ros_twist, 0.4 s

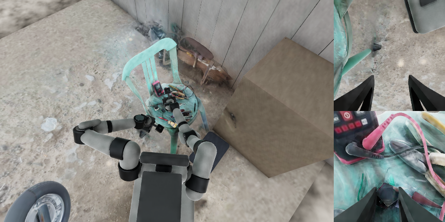R 628 35 15, 67 26 -70, 37 -93 0, 27. L 316 135 133, 0 -1 -100, -93 36 0, 43. Camera -173 -9 1319, 47 2 -88, 9 -100 2

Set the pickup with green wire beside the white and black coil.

right_twist: {linear: {x: -0.004, y: 0.002, z: 0.036}, angular: {x: 0.00, y: 0.03, z: 0.02}}
right_gripper: {position: 0.022}
left_twist: {linear: {x: 0.000, y: 0.000, z: 0.000}, angular: {x: 0.00, y: 0.00, z: 0.00}}
left_gripper: {position: 0.043}
